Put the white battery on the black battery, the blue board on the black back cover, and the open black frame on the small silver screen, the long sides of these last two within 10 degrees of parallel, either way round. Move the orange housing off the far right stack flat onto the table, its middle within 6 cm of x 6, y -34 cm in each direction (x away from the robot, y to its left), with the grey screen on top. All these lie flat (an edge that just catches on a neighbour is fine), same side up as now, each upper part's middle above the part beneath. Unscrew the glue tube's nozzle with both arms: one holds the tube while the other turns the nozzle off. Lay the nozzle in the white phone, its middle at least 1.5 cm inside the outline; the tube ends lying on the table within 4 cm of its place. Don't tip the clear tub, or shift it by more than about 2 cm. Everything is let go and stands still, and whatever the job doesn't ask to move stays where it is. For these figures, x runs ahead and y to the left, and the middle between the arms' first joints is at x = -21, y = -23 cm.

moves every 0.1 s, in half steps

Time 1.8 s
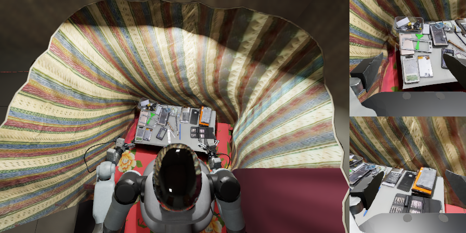C571 R552771309484527595599500516092e573715155 L414772307518559579597502476092e411716158

L517518504496502502481
L536534510492504503482
L554542514490506502485
L556546514490508502494e449510535
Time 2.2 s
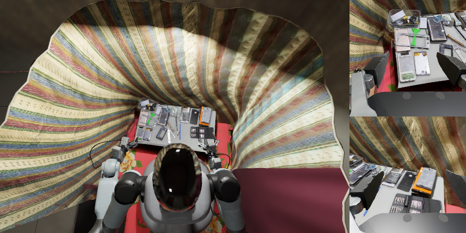C571 R552771309484527595599500516092e573715155 L421779308519564575596503473075e407719162

L552542513490506502500e445504537
L552546510489506504500
L555548513490506502500
L554548514490508502500
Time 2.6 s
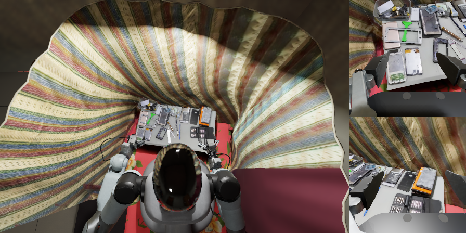C571 R552771309484527595599500516092e573715155 L431788311520570569595503469075e399723170

L552550513487506502500e448524561
L552550513489506504500e446522570
L553550511489508504500
L553552511487506502500
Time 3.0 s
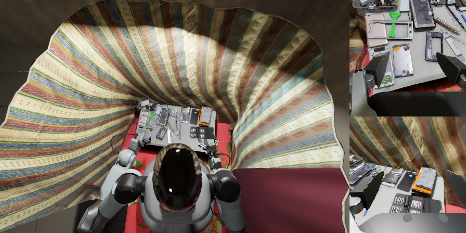C571 R552771309484527595599500516092e573715155 L442798313521576562594502465075e390729183

L552550516489506504500e432510602
L551550512489508504500e429502611
L551552512488508505500
L552552513488506505500
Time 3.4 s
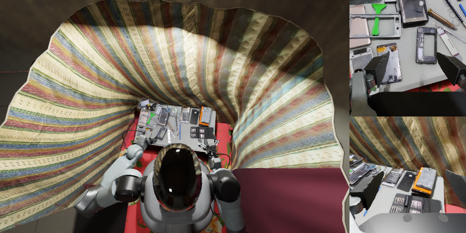C571 R552771309484527595599500516092e573715155 L452808316522581555592501461075e380731203

L548546512490506505500
L528530508495506503500
L522526505493504502500e489502553
L520526507493502502500e490504558
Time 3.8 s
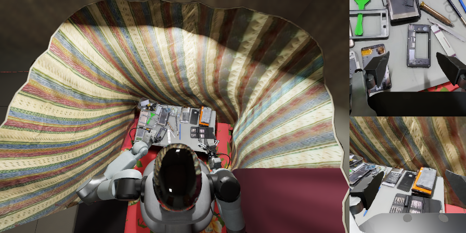C571 R552771309484527595599500516092e573715155 L459814317522584550591500459075e378734215

L522524508496504502500
L516520506
L515518505496502502500e499504536
L513514503e493496542
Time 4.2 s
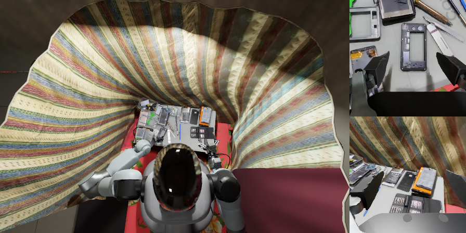C571 R552771309484527595599500516092e573715155 L463818318522586547590500457075e378736223

L508510506
L506510502499502502500
L507510504e494496532
L509510505499500502500e492492540
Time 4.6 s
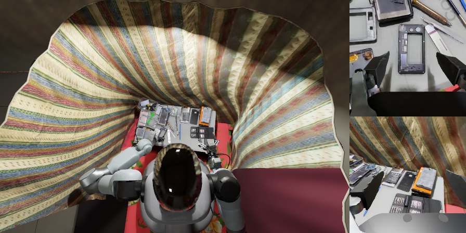C571 R552771309484527595599500516092e573715155 L465820319522586546590500456074e377735228

L503508503
L502504501
Le497496510
Le497496510
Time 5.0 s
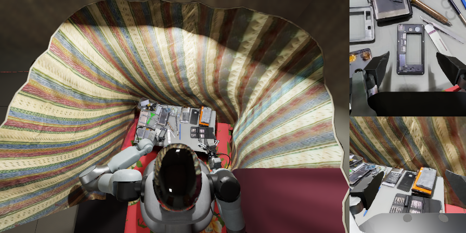C571 R552771309484527595599500516092e573715155 L466821319522586545590500456074e377735231

hold
hold
hold
L502514504
L503526508
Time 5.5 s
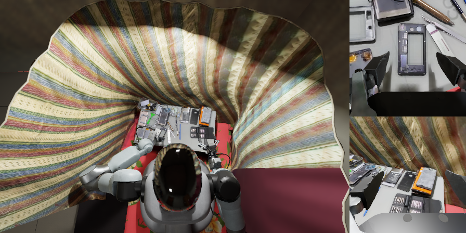C571 R552771309484527595599500516092e573715155 L465822319521586546590501456074e377735232

L508538512e504504532
L507540514e503500539
L502538513
L504534511
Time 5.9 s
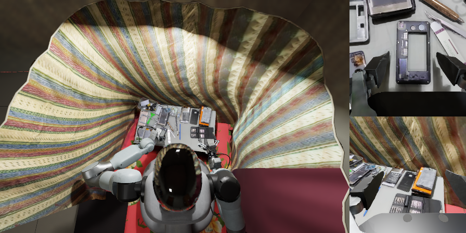C571 R552771309484527595599500516092e573715155 L466830322521586546590501456074e378736237

L505518507498502499474
L500506503500500500474e497494516
L499500502500500500479e495492515
L501500498499500502490
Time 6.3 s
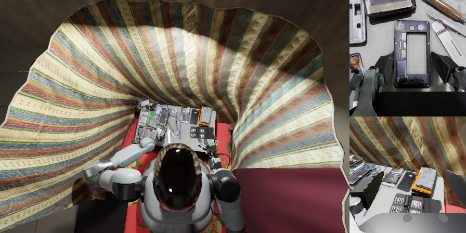C571 R552771309484527595599500516092e573715155 L467831323522586546590500456059e378736239

L501500498499500502490
L501500498500502500490
L500492494
L497482492
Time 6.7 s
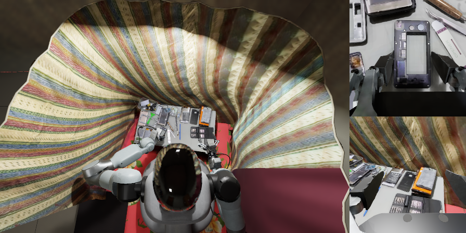C571 R552771309484527595599500516092e573715155 L466830322522587545590501456059e378735239

L499470489
L500464484e480470514
L501474490e484476515
L503486500
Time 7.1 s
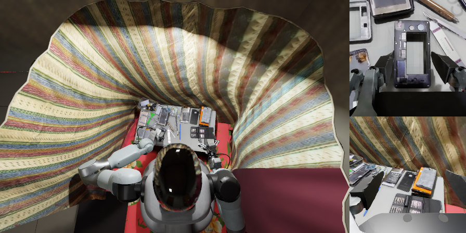C571 R552771309484527595599500516092e573715155 L466826320522587545590500456059e375731240

L504496501
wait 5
L474500499500492500490
L448498500500486500490
L425500499499482502490
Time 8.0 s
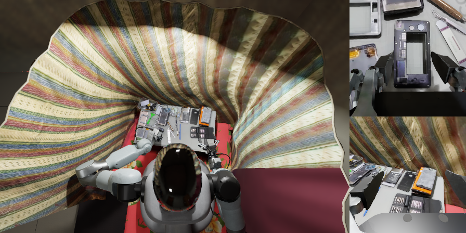C571 R552771309484527595599500516092e573715155 L459825320519587546592500462059e373728239

L423500500500482500490
L426500500500484500490
L456500499500490500490
L466502500500492500490
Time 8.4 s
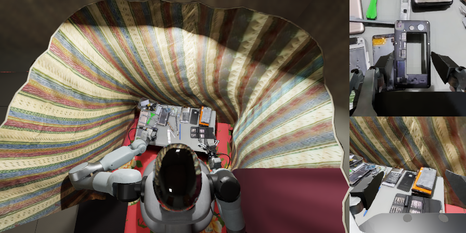C571 R552771309484527595599500516092e573715155 L448825320515587548596500470059e369721235

L463508497500490500490e488478498
L456508499499490502490
L464508499499494502490
L473504504502496501490
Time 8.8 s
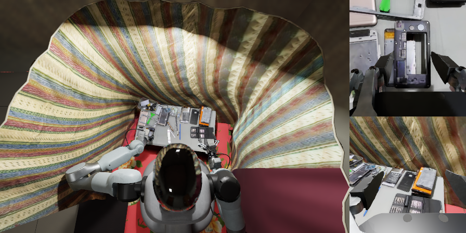C571 R552771309484527595599500516092e573715155 L442826320512587548597500475059e367718235

L483510501
L487514500500496500490
L490516499
L491516498
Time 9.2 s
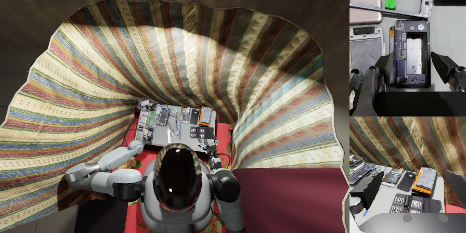C571 R552771309484527595599500516092e573715155 L439828321511587549597500477059e367718235

L491514498
L490514497
L494512498
L497508497500498500514
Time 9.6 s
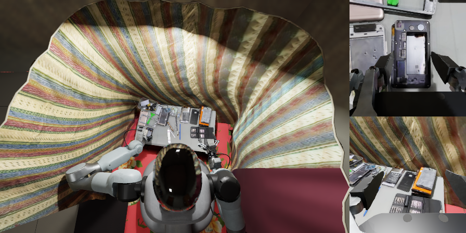C571 R552771309484527595599500516092e573715155 L438829321511587549597500478059e367718235

L500504497500498500511
L498504496500500500509
L498504496
L498504496
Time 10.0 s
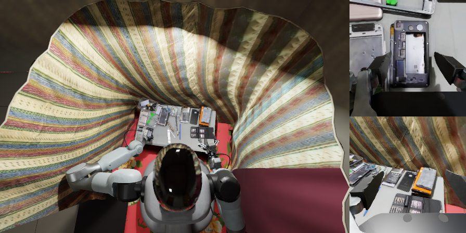C571 R552771309484527595599500516092e573715155 L439830320511586549598500478068e367719234

L496502499
hold
hold
hold
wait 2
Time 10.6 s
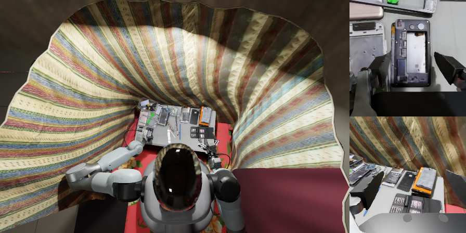C571 R552771309484527595599500516092e573716155 L438830320511586549598500478068e367718234

R487510512494502508460 L503480503500502500500
R476520525486504514460 L507460504501506498500
R463522540483506520460e530558539 L521448513507516495461
R457526547481506523460e535572551 L533450517509522492461
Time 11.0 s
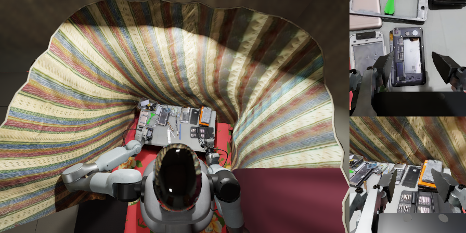C571 R549776313485534593599510512054e575722158 L440825320515586550596499473062e365714234

R463516534487500515472 L522468511505516494469
R467514535487502515483 L524478512505520494487
R461528540480506520494 L533476517509528492500
R466518537487506518500e510558550 L523482517507520495500
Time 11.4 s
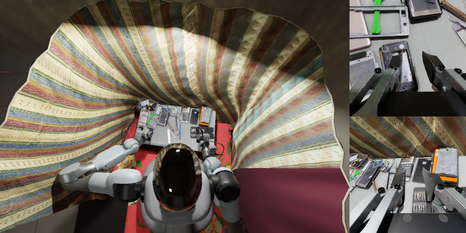C571 R540782321482545588596526506026e574736168 L446818323529582550590496456031e364710235

R468522538487504512500e523556559 L520486514507518495500
R462538541481500510500 L530482515508524494500
R462530544482500511500 L523484517508522494500
R467532545484502507500e498562577 L521482518508520494500
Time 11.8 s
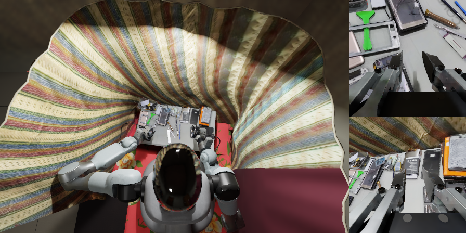C571 R533789329479554581594534501026e573748180 L452815325540577549581494442031e364709236

R465538547480500504500e506562592 L521484515508522494500
R460542550479496503500 L525482516508524494500
R476524535489500501500 L512490513505514497500
R475524536489500501500e498532567 L517488514505514497500
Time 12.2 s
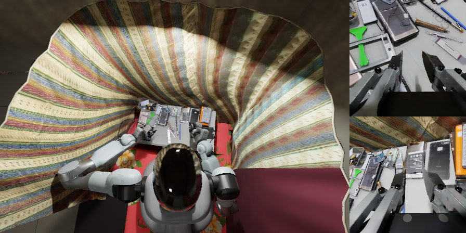C571 R527795336478563574593536497026e572758196 L456813327550574546572494431031e364709237

R468540538482498500500e521534596 L527484512506520492500
R464542551480498499500 L528480519509522492500e506518505
R463544550477498493500 L526482519509524492500e509520508
R462542551475498489500e532518651 L532478522509526492500
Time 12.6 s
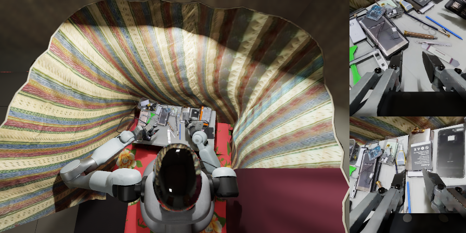C571 R520804344479575562594534491026e575764218 L462809329562568540558494419031e365712239

R470532545481498489500e520508627 L522482521508522494500
R471532543479498485500 L527478523509524492500
R464540543474498481500 L532480522511528491500
R469524539483498486500 L524484521508520494500
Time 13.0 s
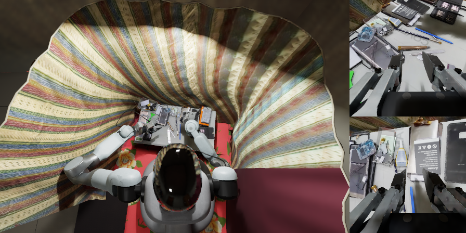C571 R513811352486586550597523488026e574765244 L468805332572562532542497409031e367716243

R473526535483500486500e475488600 L521486518507520495500
R473534532479500485500e470482603 L527482515508522494500
R470526538480498486500 L526482519508520494500
R486518522488500490500 L512492513504512495500
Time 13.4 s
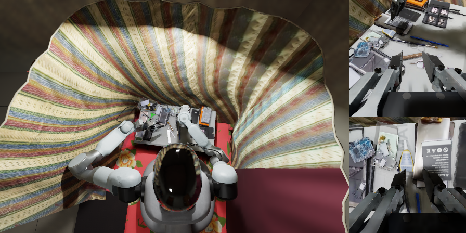C571 R508815358494592538598512486026e568763261 L473802334578558523529500404031e369719248

R487516515491500492500e495480556 L505496510
R486518514490500494500e504472564 L499498504
R495512522491500489500 L502496501
R497512516492500491500 L503496503
